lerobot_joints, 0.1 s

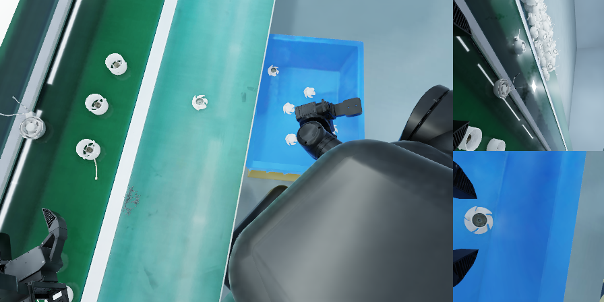R joints 17 -3 -7 -82 -78 -40 -76, 99 -449 -215, -34 -41 -84, -77 64 0, 62. L joints 14 8 26 -128 4 36 -37, 472 339 131, 93 -25 -28, -26 -96 -1, 94. Camera 159 31 766, 15 -16 -98, -72 -70 0
{"right_j1.pos": 17.0, "right_j2.pos": -3.2, "right_j3.pos": -6.5, "right_j4.pos": -82.0, "right_j5.pos": -78.5, "right_j6.pos": -39.5, "right_j7.pos": -75.7, "right_grip.pos": 65, "left_j1.pos": 14.3, "left_j2.pos": 7.8, "left_j3.pos": 25.7, "left_j4.pos": -127.8, "left_j5.pos": 4.1, "left_j6.pos": 35.7, "left_j7.pos": -37.0, "left_grip.pos": 100}

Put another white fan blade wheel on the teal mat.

{"right_j1.pos": 16.1, "right_j2.pos": -3.3, "right_j3.pos": -6.8, "right_j4.pos": -80.1, "right_j5.pos": -79.3, "right_j6.pos": -39.5, "right_j7.pos": -74.2, "right_grip.pos": 66, "left_j1.pos": 14.3, "left_j2.pos": 7.8, "left_j3.pos": 25.7, "left_j4.pos": -127.8, "left_j5.pos": 4.1, "left_j6.pos": 35.7, "left_j7.pos": -37.0, "left_grip.pos": 100}
